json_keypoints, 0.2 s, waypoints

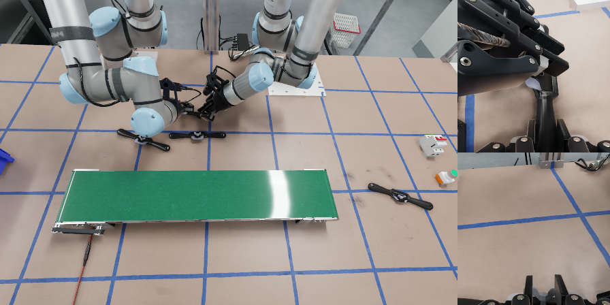R 211 -109 45, -77 16 -62, 19 98 3, 24. L 235 -39 18, -14 -65 -75, -98 21 0, 25. Camera 808 13 706, -50 7 -86, 3 100 6
{"right": {"points": [303.5, -128.2, 119.0, 207.3, -130.1, 44.0, 215.4, -87.0, 45.2]}, "left": {"points": [251.9, 38.7, 107.7, 212.8, -34.7, 18.4, 256.5, -44.1, 18.2]}}

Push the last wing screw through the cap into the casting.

{"right": {"points": [305.4, -129.3, 113.3, 211.3, -119.3, 38.8, 215.1, -99.6, 39.3]}, "left": {"points": [251.8, 38.7, 107.8, 224.9, -37.3, 18.4, 244.4, -41.5, 18.3]}}
